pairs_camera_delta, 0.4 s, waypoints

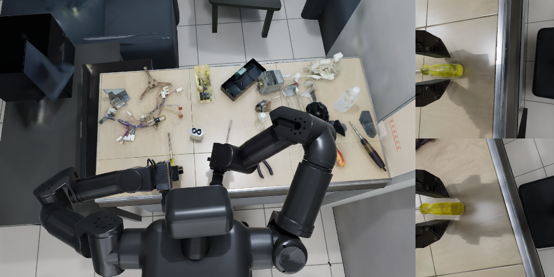R 61 102 1288, 7 12 99, -98 -19 10, 38. L -142 128 1280, 2 0 100, -99 10 2, 38. Camera 1276, -1 -31 -95

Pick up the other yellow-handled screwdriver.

R: position x=-2 y=-8 z=-34 rotation rx=-0.1 ry=+0.1 rz=-0.1 grip=+12 | L: position x=-1 y=-6 z=-36 rotation rx=-0.2 ry=-0.1 rz=+0.0 grip=+12
